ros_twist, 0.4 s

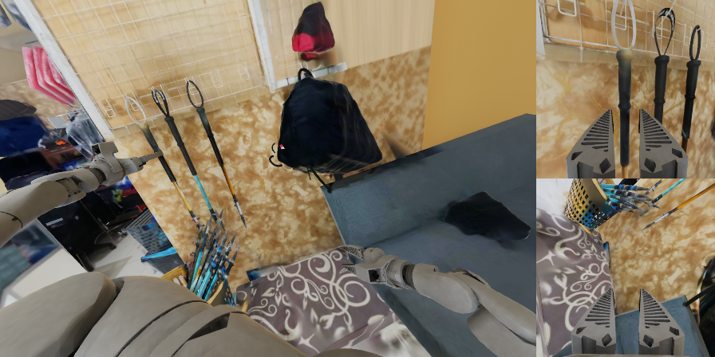R 506 170 543, 41 78 -48, 57 19 80, 59. L 338 905 1098, 91 41 -3, 41 -91 1, 58. Base. Head 35 27. Camera 15 45 1152, 72 58 -38, 51 -82 -26

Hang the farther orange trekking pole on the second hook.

right_twist: {linear: {x: 0.000, y: 0.000, z: 0.000}, angular: {x: 0.00, y: 0.00, z: 0.00}}
right_gripper: {position: 0.060}
left_twist: {linear: {x: -0.288, y: -0.133, z: 0.007}, angular: {x: 0.01, y: 0.01, z: -0.02}}
left_gripper: {position: 0.060}
cmd_vel: {linear: {x: 0.000, y: 0.000}, angular: {z: -0.004}}
head: {pan: 0.00, tilt: 0.00}
